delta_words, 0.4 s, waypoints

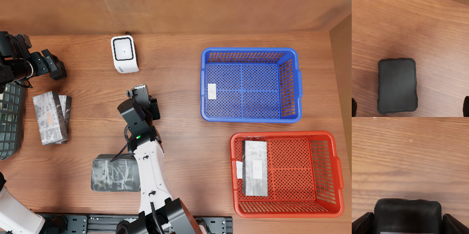R -144 658 149, -13 74 66, 98 2 18, 53. L -503 592 280, -15 84 52, 95 -3 32, 85. Camera 699, -4 99 13, 100 4 0

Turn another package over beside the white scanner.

R right 1 down 12 near 1 tipnear 1 tipright 1 open 32 L left 14 up 6 away 1 ccw 2 tipleft 2 open 1
